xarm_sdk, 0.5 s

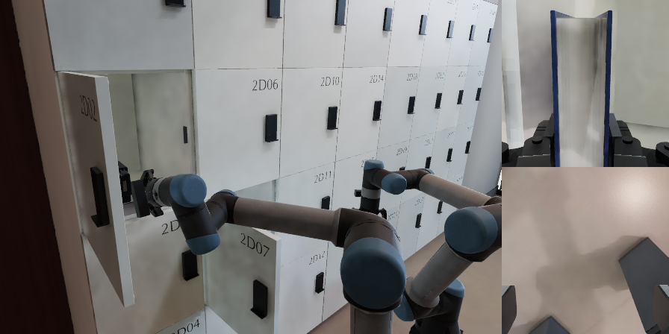R 328 -248 207, -3 4 -100, -67 -74 -1, 85. L 564 606 520, 94 0 -33, 33 0 94, 25. Camera -333 959 888, 73 -62 -30, -65 -76 0
right.set_servo_cartesian([327.8, -247.5, 207.4, -179.6, 2.6, -41.9])
right.set_gripper_position(850)
left.set_servo_cartesian([564.1, 605.7, 520.1, 109.2, 0.2, 90.1])
left.set_gripper_position(247)

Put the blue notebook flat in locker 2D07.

right.set_servo_cartesian([327.8, -247.5, 207.3, -179.6, 2.6, -41.9])
left.set_servo_cartesian([556.1, 604.1, 523.9, 109.2, 0.1, 90.1])
left.set_gripper_position(1)
